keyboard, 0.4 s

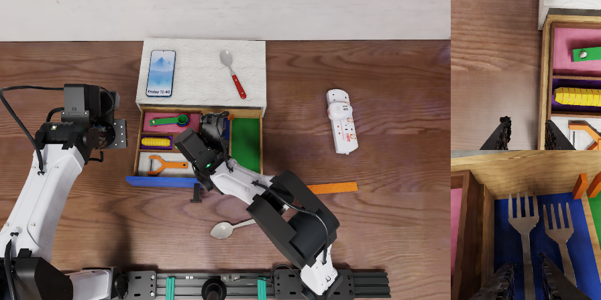R -35 831 326, 2 70 71, 100 4 -6, 18. L -270 714 291, 0 91 42, 100 0 1, 23. Camera 866, 1 95 32, 100 -1 0

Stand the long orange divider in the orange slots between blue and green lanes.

R> a4 r42 w4 i2 j2
